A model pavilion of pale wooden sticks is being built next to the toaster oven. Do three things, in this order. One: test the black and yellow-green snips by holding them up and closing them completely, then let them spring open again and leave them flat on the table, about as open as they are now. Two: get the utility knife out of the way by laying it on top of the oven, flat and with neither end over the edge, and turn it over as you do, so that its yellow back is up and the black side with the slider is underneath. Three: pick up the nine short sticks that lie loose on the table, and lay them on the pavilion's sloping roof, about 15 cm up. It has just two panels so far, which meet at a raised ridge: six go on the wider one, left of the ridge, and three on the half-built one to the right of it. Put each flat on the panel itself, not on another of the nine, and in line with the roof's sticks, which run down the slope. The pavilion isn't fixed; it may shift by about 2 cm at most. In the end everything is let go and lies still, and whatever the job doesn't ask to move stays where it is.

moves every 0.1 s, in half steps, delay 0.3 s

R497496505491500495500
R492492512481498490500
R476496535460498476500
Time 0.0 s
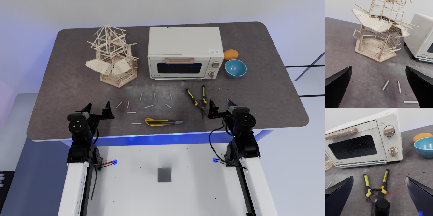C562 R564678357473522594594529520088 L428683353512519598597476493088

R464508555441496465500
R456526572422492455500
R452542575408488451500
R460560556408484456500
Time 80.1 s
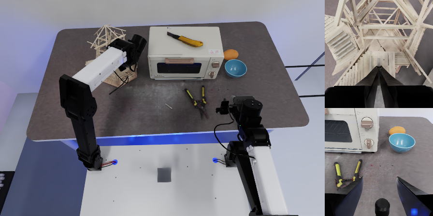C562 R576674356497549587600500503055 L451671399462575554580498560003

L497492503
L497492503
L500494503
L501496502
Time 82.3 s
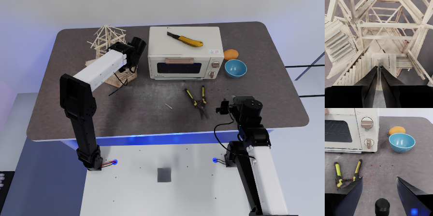C562 R576674356497549587600500503055 L450673401461573556580497560006

L607514419488490489512
L618544414483486488507
L622554412480484485500
L620562413479482484500
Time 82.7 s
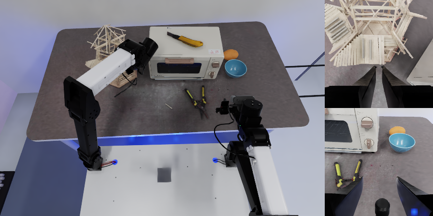C562 R576674356497549587600500503055 L465669392464576554580496559013

L618564414477482485500
L611572418477482485500
L607578419476482486500
L584582435480484488500
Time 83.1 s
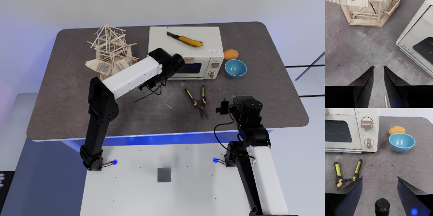C562 R576674356497549587600500503055 L489678377468584544576495565017

L561584448481486490500
L532564469487490493500
L511546486489492496500
L499526493494496499500
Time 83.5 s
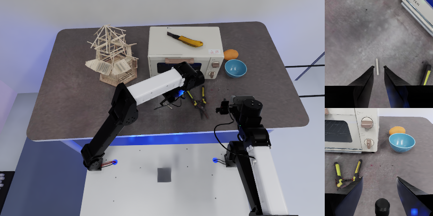C562 R576674356497549587600500503055 L509692364473591531570496571017

L495516494494496502500
L493510495
L492506493
L492506493
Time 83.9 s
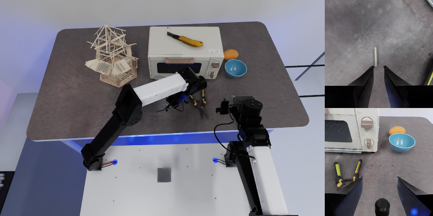C562 R576674356497549587600500503055 L513699362476593526567496574017

L494506492
L495506494
L496504495
hold
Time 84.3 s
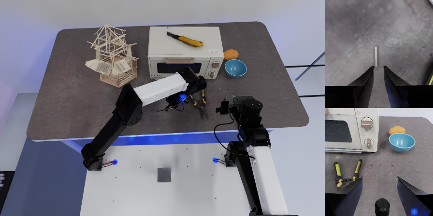C562 R576674356497549587600500503055 L513699362475594525567497574017

hold
L496510501
L493522503
L489540512
L488552517
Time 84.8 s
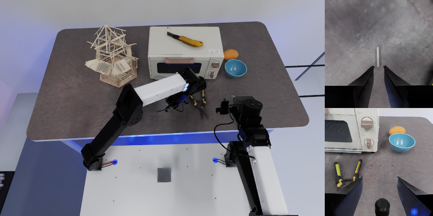C562 R576674356497549587600500503055 L512700361474594524566499575017

L491546518
L497534515
L502518509
L504508505
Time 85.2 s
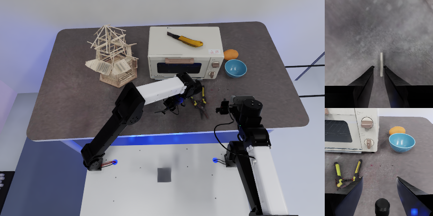C562 R576674356497549587600500503055 L509709362473593523565501576017

L504504505502502499482
L503504503502502499482
L500504500500502500494
hold
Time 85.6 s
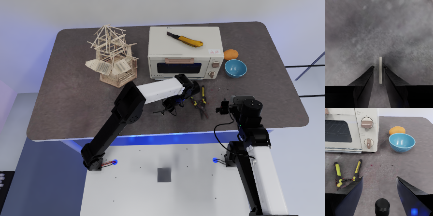C562 R576674356497549587600500503055 L508712363474594524565499576012

L500490500
L500478500
L486442509503502503497
L477410519505504503497
